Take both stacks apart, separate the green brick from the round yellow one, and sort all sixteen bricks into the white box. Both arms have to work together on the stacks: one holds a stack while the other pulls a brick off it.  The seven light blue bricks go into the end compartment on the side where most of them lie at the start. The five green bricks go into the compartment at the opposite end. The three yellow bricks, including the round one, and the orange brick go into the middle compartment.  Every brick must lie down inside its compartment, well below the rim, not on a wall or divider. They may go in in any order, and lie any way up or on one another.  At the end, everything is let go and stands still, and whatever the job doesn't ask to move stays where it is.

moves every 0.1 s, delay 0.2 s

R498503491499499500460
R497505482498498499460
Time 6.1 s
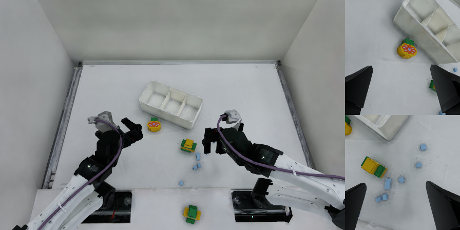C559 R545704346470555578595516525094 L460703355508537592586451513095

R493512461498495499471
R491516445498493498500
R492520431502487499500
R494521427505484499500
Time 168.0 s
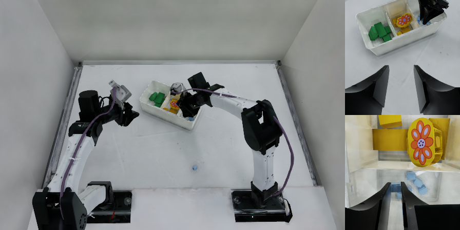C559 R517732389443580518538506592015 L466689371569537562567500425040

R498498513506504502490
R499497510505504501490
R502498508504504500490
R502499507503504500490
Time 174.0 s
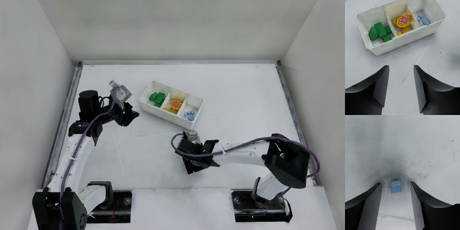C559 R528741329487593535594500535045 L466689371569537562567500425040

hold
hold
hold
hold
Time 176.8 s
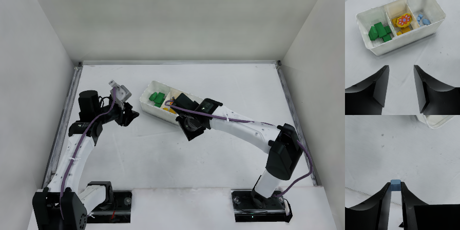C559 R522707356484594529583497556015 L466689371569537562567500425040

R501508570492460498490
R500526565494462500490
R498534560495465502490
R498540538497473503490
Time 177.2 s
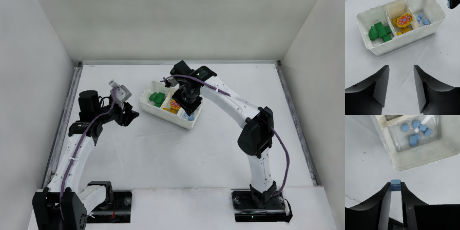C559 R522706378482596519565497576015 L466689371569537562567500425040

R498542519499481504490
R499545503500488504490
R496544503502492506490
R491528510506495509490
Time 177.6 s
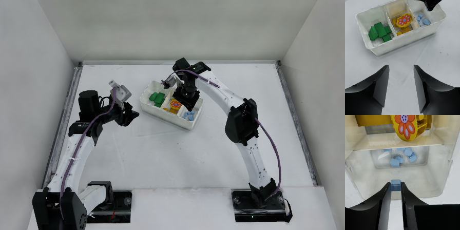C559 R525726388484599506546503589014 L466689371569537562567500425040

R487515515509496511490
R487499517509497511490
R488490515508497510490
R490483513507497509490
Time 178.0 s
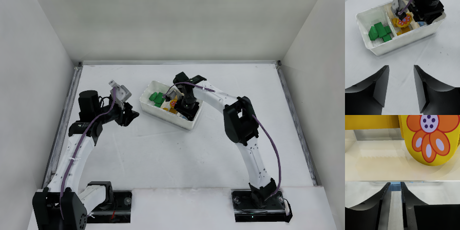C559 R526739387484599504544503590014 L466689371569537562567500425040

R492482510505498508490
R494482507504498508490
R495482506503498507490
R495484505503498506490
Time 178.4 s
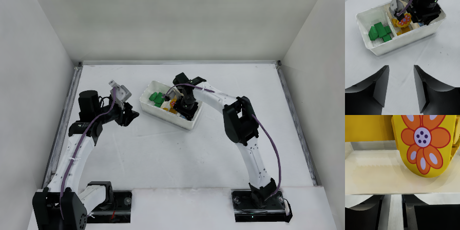C559 R524739389482598507544502590015 L466689371569537562567500425040

R497489504502498504490
R499496503
R501502501
R501503500
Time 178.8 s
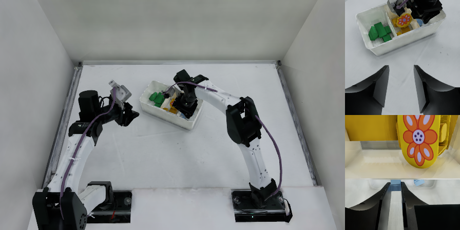C559 R522735390476597510541501591015 L466689371569537562567500425040

R500503500
R500503500
R500503500
R500503500
R500503500
R500502500
R500502500
R500502500
R500502500500501500517
R500502500500501500517
R500502500500501500515
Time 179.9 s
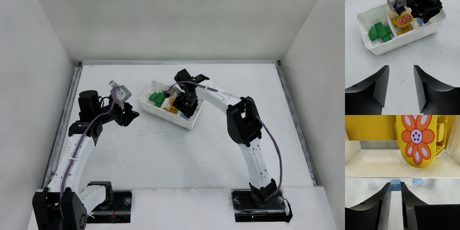C559 R522735390475596510541501591015 L466689371569537562567500425040

R500502500
R500502500
R500502500
R500502500
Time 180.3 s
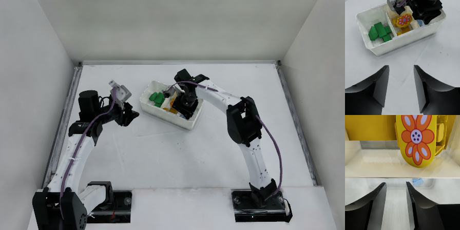C559 R522734390475596510541501591030 L466689371569537562567500425040

R500493500
R500483500
R500459500
R499436500
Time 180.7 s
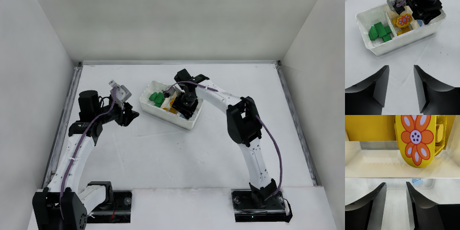C559 R522734390475596510541501591030 L466689371569537562567500425040

R510425495500501501500
R525426486498501501500
R550449472497502504500
R568455467500503509500
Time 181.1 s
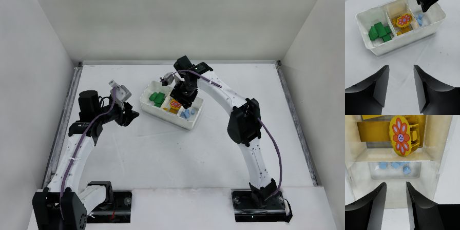C559 R520716394471594516542498591030 L466689371569537562567500425040

R563453467510505521500
R545448476521507532500
R517452485529507541500
R498458491532505546500
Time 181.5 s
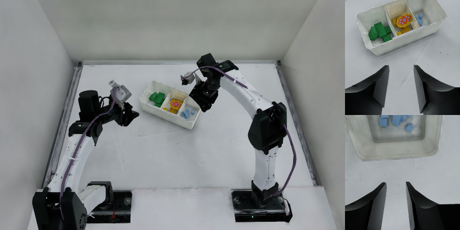C559 R544705382464592517552504585030 L466689371569537562567500425040

R486462496532503547500
R483460499532500546500
R483459503529498538500
R484459504526496531500
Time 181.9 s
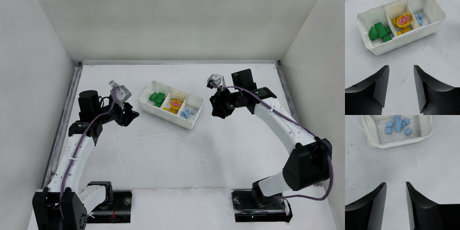C559 R547701375439569539557504582030 L466689371569537562567500425040

R485464506519495521500
R489474505513495513500
R492482503508496508500
R495489500505497505500
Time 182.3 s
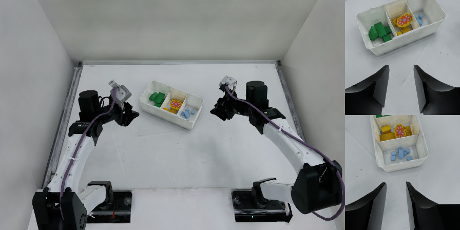C559 R544693376424541550556503583030 L466689371569537562567500425040

R497493499504498503500
R498495498503498502500
R499496498502499502500
R500496498
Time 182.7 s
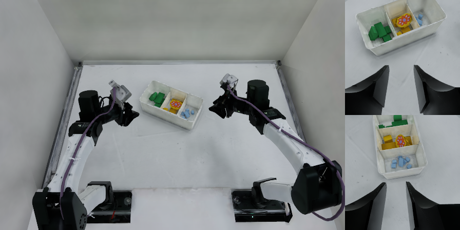C559 R543691377422537550555502584030 L466689371569537562567500425040

R500497499
hold
hold
hold
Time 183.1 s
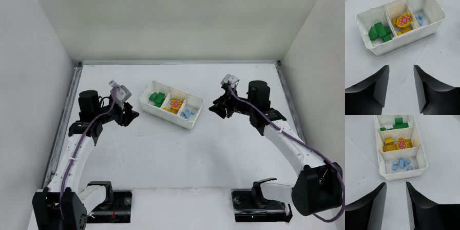C559 R543690376421534550554502584030 L466689371569537562567500425040

hold
hold
hold
hold
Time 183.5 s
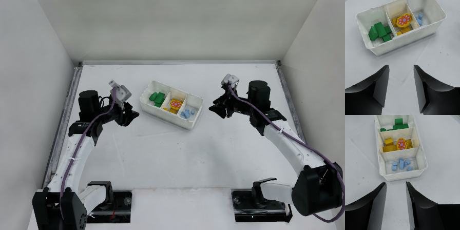C559 R543690376421534550554502584030 L466689371569537562567500425040

hold
hold
hold
hold
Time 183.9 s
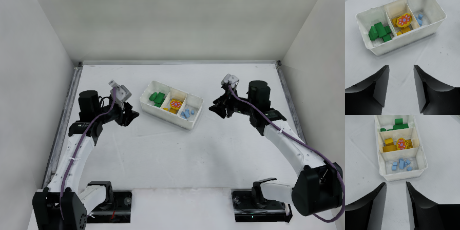C559 R543690376421534550554502584030 L466689371569537562567500425040

hold
hold
hold
hold
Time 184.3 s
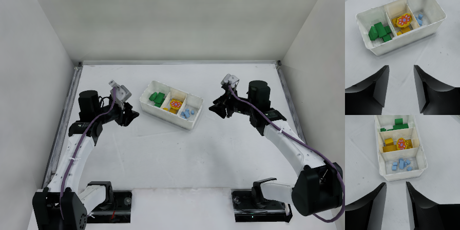C559 R543690376421534550554502584030 L466689371569537562567500425040

done
